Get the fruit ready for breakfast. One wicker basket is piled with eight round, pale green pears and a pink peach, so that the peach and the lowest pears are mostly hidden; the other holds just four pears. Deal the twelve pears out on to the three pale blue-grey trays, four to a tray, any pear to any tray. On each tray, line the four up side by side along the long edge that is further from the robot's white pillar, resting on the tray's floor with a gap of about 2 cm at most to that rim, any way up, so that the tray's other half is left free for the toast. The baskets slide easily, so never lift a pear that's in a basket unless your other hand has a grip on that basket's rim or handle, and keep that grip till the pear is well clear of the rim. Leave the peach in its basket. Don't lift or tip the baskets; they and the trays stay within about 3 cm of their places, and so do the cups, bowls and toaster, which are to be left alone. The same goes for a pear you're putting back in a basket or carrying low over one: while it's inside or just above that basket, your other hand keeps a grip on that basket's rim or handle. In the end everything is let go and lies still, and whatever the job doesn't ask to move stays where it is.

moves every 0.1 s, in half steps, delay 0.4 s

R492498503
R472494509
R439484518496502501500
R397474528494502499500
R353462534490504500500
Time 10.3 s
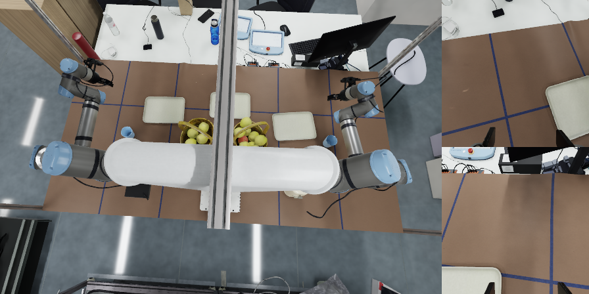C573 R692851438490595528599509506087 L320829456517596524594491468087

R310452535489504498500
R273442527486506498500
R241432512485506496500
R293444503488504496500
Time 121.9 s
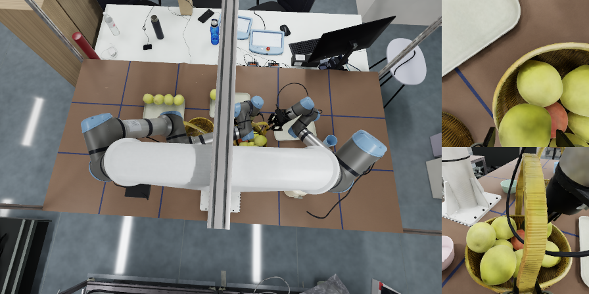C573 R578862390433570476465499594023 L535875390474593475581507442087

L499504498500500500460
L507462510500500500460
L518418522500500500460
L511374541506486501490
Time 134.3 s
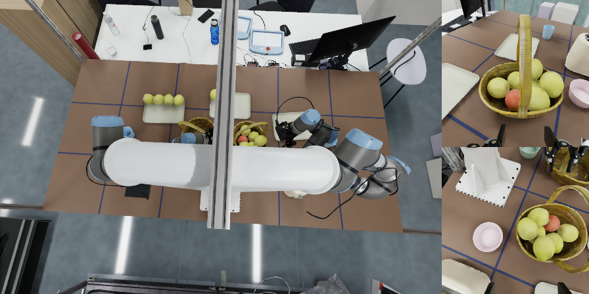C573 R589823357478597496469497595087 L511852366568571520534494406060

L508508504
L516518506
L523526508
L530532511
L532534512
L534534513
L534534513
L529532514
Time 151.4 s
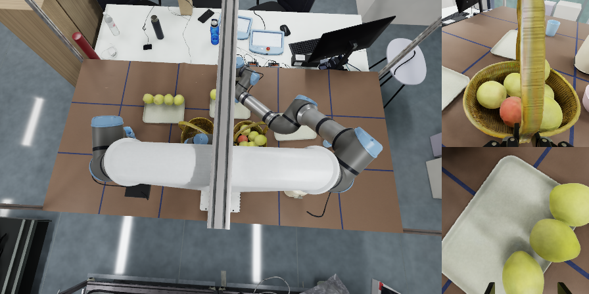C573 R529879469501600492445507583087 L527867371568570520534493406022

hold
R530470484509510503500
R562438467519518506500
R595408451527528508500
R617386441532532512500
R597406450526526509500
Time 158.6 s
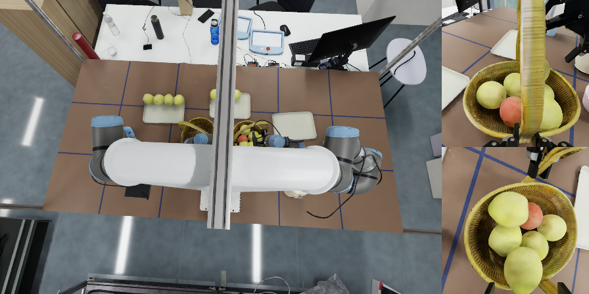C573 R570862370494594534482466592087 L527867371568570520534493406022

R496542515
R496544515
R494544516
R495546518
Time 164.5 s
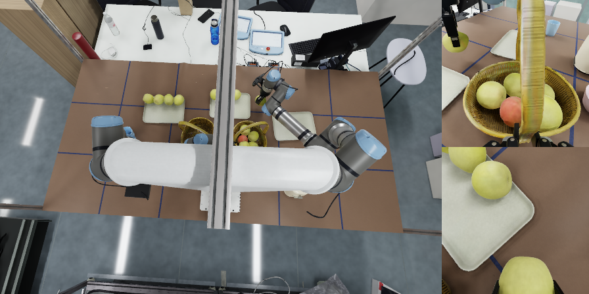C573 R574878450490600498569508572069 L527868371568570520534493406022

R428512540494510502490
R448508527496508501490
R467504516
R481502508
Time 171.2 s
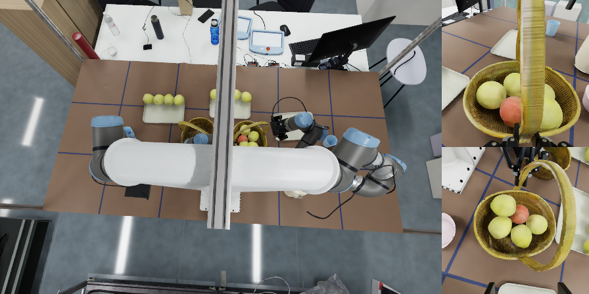C573 R585839379474595518475475594087 L527868371568570520534493406022

R494484480502498506500
R496492491
R497496495
hold
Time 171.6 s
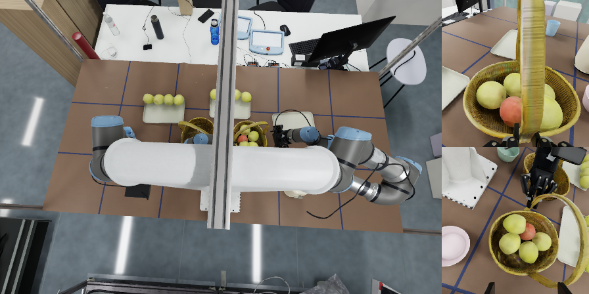C573 R580832362463590523473466590087 L527868371568570520534493406022

R493512500499498498500
R475544505494498495500
R446586513490496490500
R410630521484494484500
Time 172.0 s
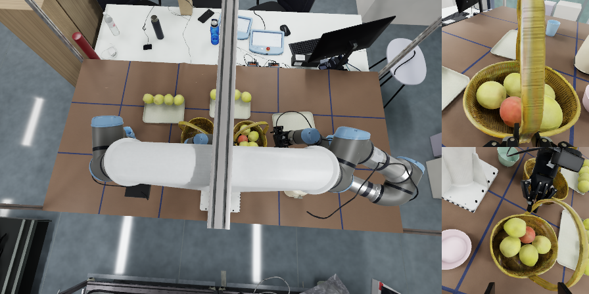C573 R580831361461589523473465590087 L527868371568570520534493406022

R374658522479490480500
R346666520475490478500
R329656514474488477500
R335632508475490478500
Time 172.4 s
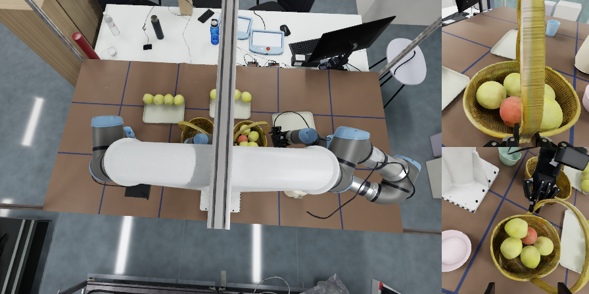C573 R577835361463590522472467590087 L527868371568570520534493406022

R363596503480492482500
R403562501486494488500
R441534500491496494500
R468518500495498496500
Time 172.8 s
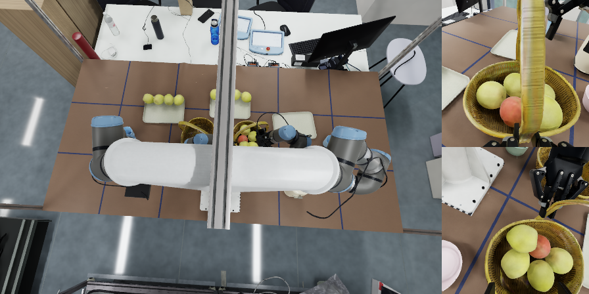C573 R561855364470595512466478591087 L527868371568570520534493406022

R486508500
R493504500
R496502501
hold
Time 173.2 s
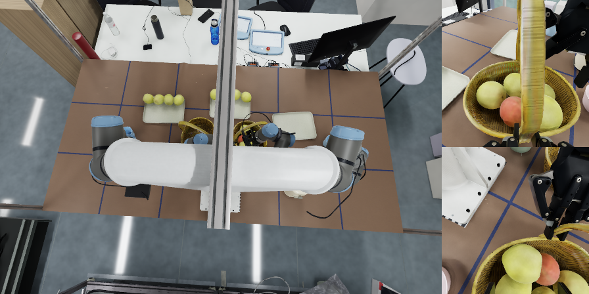C573 R547864364475597504462486592087 L527868371568570520534493406022

hold
hold
hold
hold
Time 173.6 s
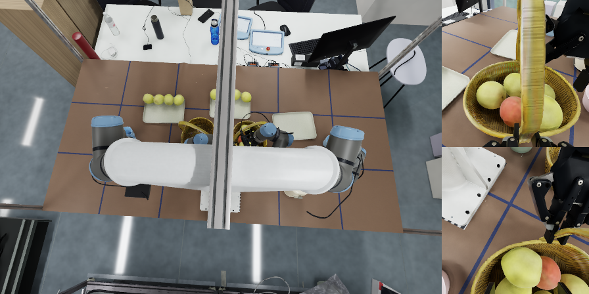C573 R546864364475597504462487592087 L527868371568570520534493406022

hold
R498512501
R496524501
R493534500
R490542500
R489546498
R487546499
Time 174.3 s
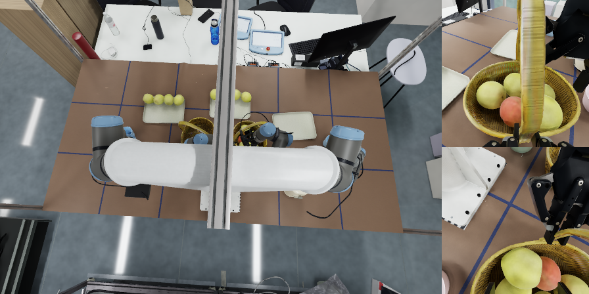C573 R546864364476597503462487592087 L527868371568570520534493406022

R488546501
R488546501
R488548501
R488548501503502500500
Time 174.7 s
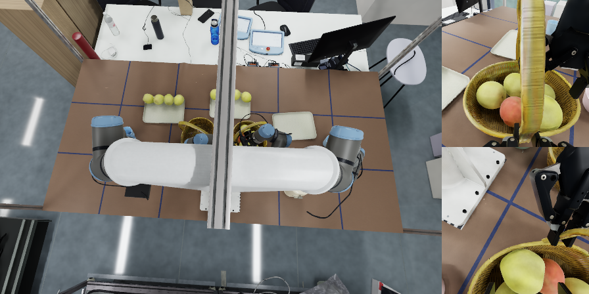C573 R545869364476597503462487592087 L527868371568570520534493406022

R488548501
R488548501
R491536501500502500460
R493524500500500500460
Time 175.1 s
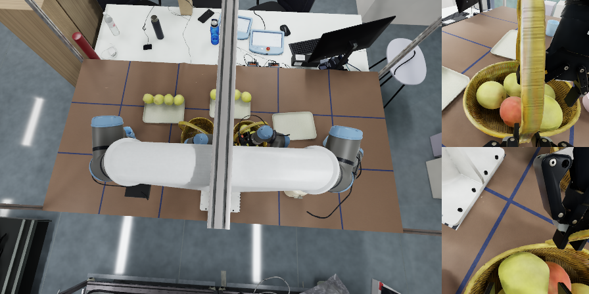C573 R544874364476597503462487592087 L527868371568570520534493406022

R496512501500500500460
R496506501
R497502500500500500460
R497500500500500500460
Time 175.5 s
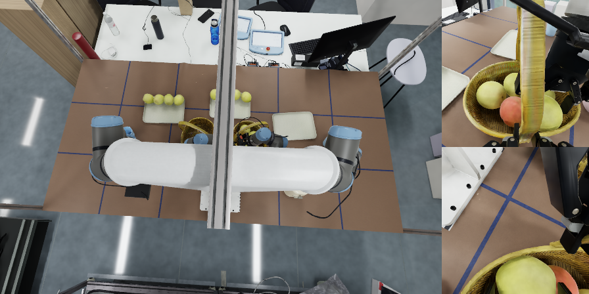C573 R542880364476597504463486592087 L527868371568570520534493406022

R509454499500500500460
R523408498500500500460
R559378491
R593364484
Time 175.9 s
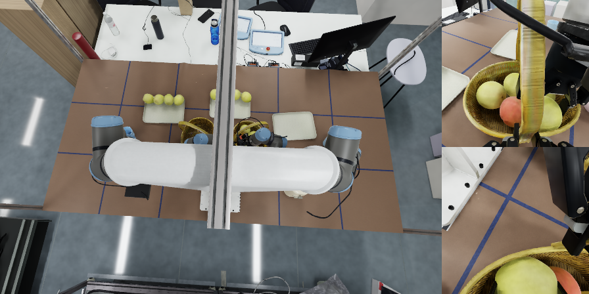C573 R542882364476597504463487592077 L527868371568570520534493406022

R622364479
R601396481
R610398480
R616396478
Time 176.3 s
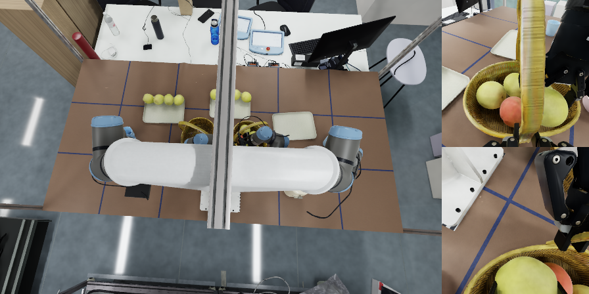C573 R544873364476597504462487592077 L527868371568570520534493406022

R630386473
R604408479
R610404477
R617398475
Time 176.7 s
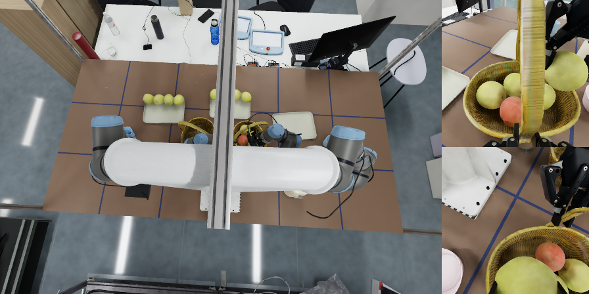C573 R557860361476597504462487592077 L527868371568570520534493406022

R593420479
R567440485
R539464490
R521480495
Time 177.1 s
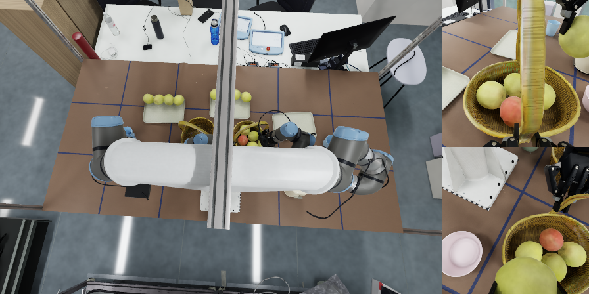C573 R571848358476597504462487592077 L527868371568570520534493406022

R510488498
R504494499
R503496500
hold
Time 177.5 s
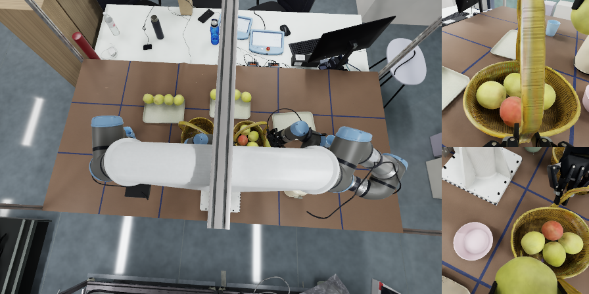C573 R580840357476597504462487592077 L527868371568570520534493406022

hold
hold
hold
R504510509
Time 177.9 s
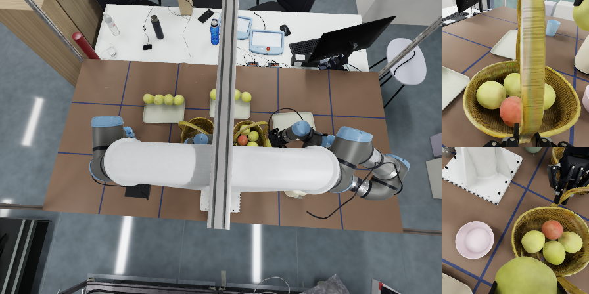C573 R581839356476597504462487592077 L527868371568570520534493406022

R520532532501502494490
R544564570505504489490
R576600613506506481490
R614632657507508475490
R653654696508512470490
R631622660506510477490
R661626678503512473490
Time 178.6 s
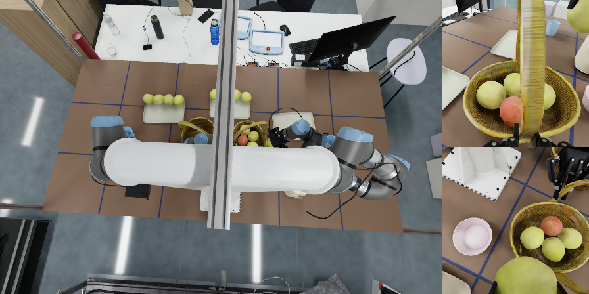C573 R584842360478597505463487592077 L527868371568570520534493406022

R690624689502514472490
R658596653501512477490
R690596668502514474490
R714590671500516476490
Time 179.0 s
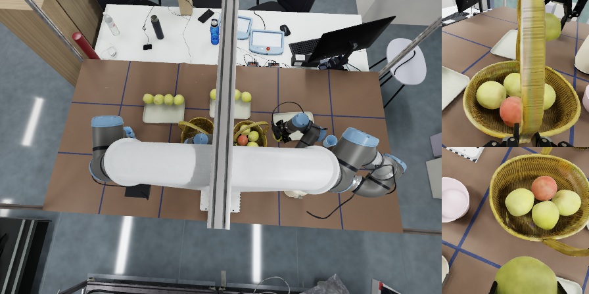C573 R599858380489599509465488593077 L527868371568570520534493406022

R674568635501512480490
R697562636499514481490
R703552627497514482490
R707544619496516483490
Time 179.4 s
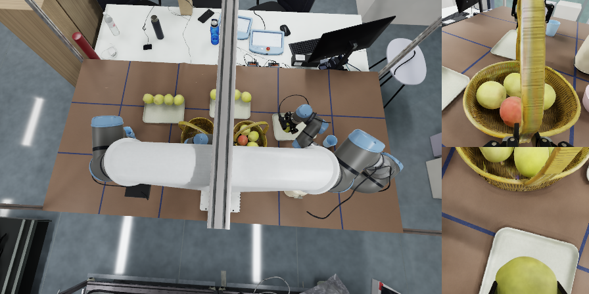C573 R619872400500600510469491595077 L527868371568570520534493406022

R691536603497514485490
R651524577496512488490
R601514551497508492490
R559508529499504496490
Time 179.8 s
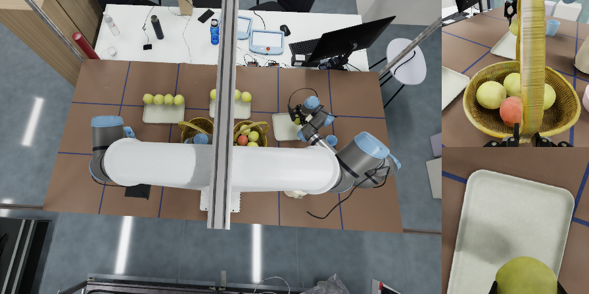C573 R640879415508599510473493596077 L527868371568570520534493406022

R530504515
R513502508
R506500505
R502500503
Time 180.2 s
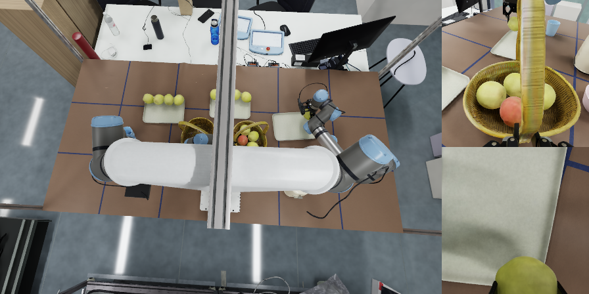C573 R662883427515599507479496598077 L527868371568570520534493406022

hold
hold
hold
hold
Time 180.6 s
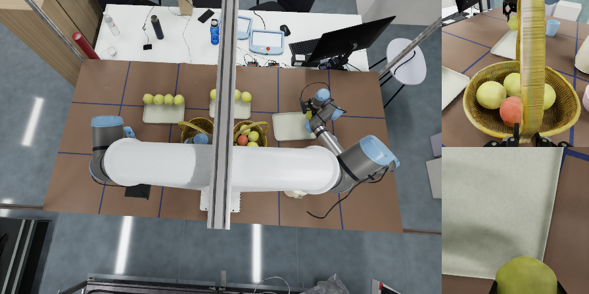C573 R665884428515599507479496598077 L527868371568570520534493406022

hold
R499512498
R500524497
R501536494
R500544493
R500538493
R499528496498500501514
R499518496498500501511
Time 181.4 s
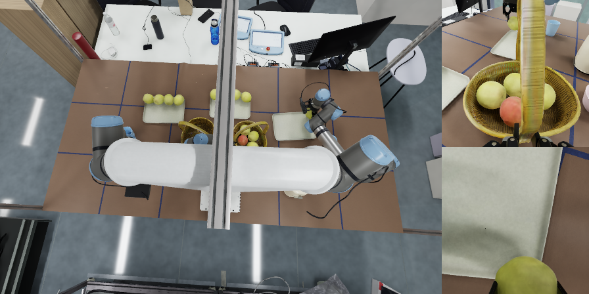C573 R666885429516598508479496598076 L527868371568570520534493406022

R499510498498500501511
R498506497500500500511
R488456496500500500511
R481406497
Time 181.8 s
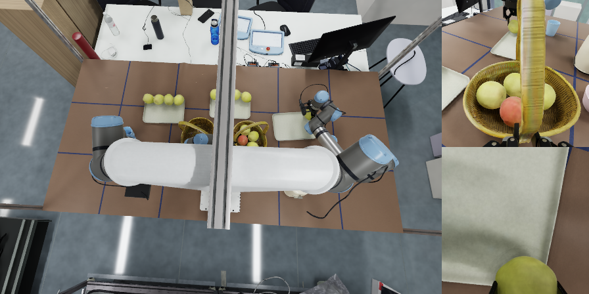C573 R666889428515599507479496598076 L527868371568570520534493406022

R470376460
R466362426
R460360394
R468394408
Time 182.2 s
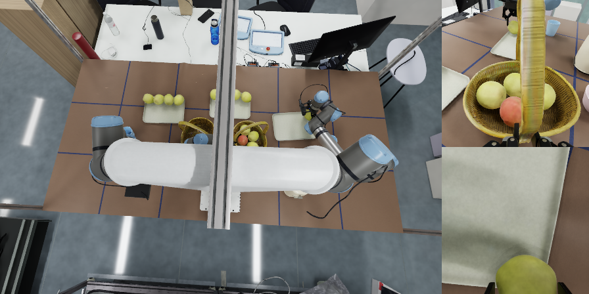C573 R665888428515599507479496598087 L527868371568570520534493406022

R467396396
R464396389
R459386375
R456380363
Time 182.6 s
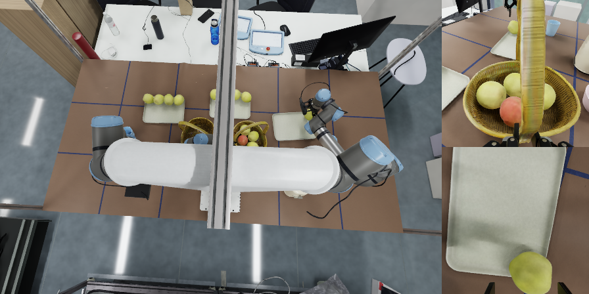C573 R661873421515599507479496598087 L527868371568570520534493406022

R466406392
R464402389
R462398385
R458388373
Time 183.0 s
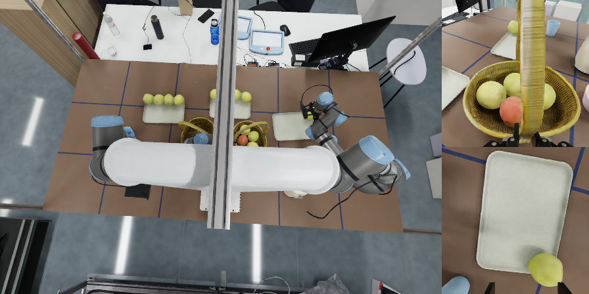C573 R656861408515599507479496598087 L527868371568570520534493406022

R456380363
R466406392
R465402390
R463398387
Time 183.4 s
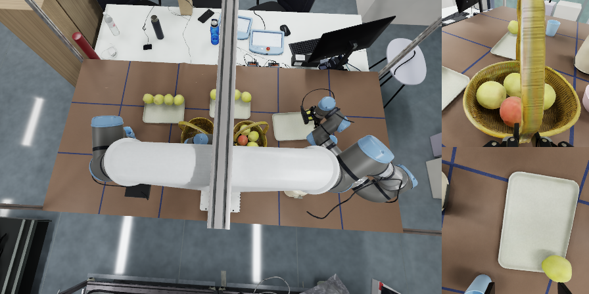C573 R652848395515599507479496598087 L527868371568570520534493406022

R459388375
R468410398
R479436427
R488462458
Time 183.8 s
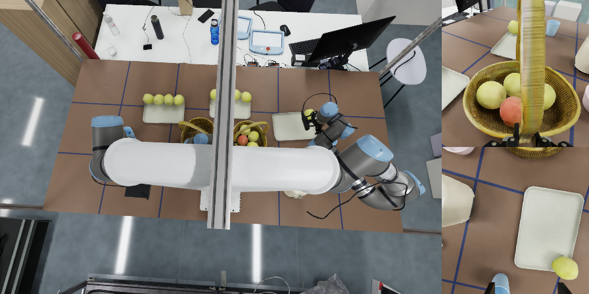C573 R647836380515599507479496598087 L527868371568570520534493406022

R494480477
R499490488
R501496494
hold
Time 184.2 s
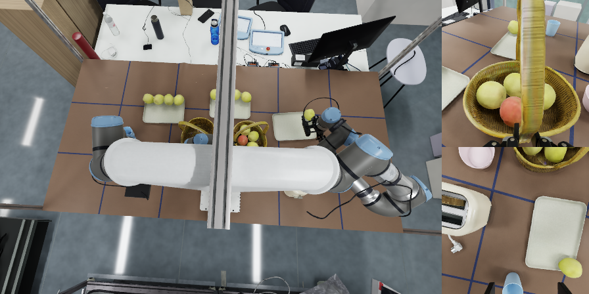C573 R643825368515599507479496598087 L527868371568570520534493406022

hold
R502504503
R501504504
R501504504
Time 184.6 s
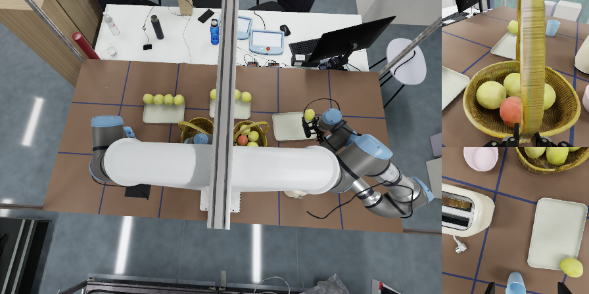C573 R642823366515599507479496598087 L527868371568570520534493406022

R500502503
hold
hold
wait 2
R497502502500496500500
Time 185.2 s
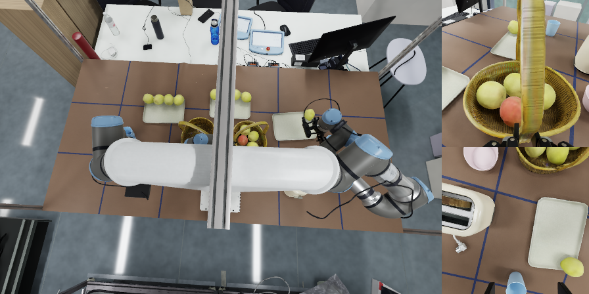C573 R642823366515599507480496598087 L527868371568570520534493406022

R485514510497486500500
R468530520496470498500
R445552533494450495500
R420572543491428494500
R391592549490410492500
R362610550488392494500
R334624545488380494500
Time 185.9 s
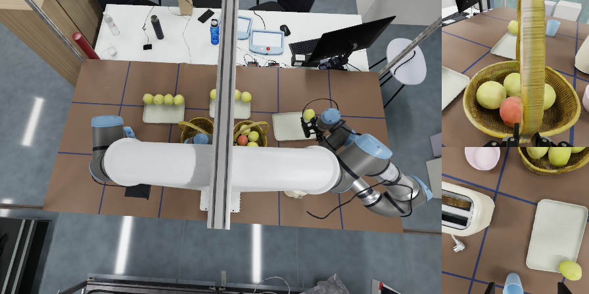C573 R640825367515599507474497597087 L527868371568570520534493406022

R308636536487370495500
R287642519488366496500
R330610508491396497500
R318608495492396499500
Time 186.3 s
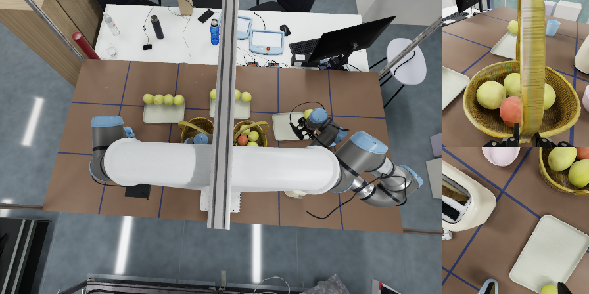C573 R631833372515598509448501585087 L527868371568570520534493406022

R310606479493396500500
R291610463493390500500
R282608449494388502500
R288598438495394503500
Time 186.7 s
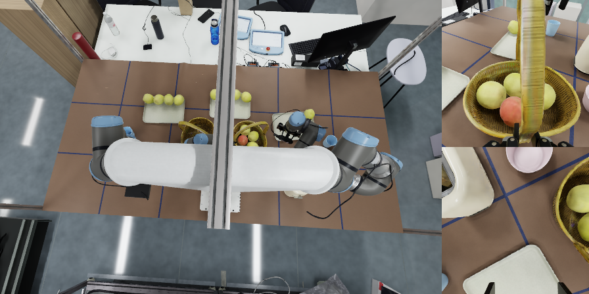C573 R608849377512599511412506546087 L527868371568570520534493406022

R308584434495406503500
R340566438495422503500
R381548449497444502500
R423530466498464501500
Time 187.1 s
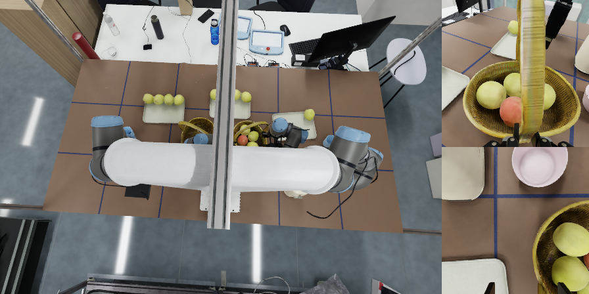C573 R582863374506599512400506499087 L527868371568570520534493406022

R456518479498480501500
R478510489500490500500
R490506492
R495504496
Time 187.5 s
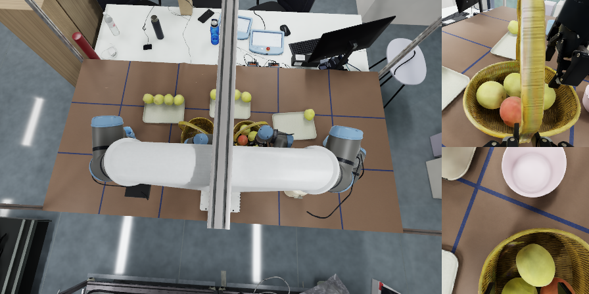C573 R562872367501599512406505465087 L527868371568570520534493406022

R498502497
hold
hold
hold
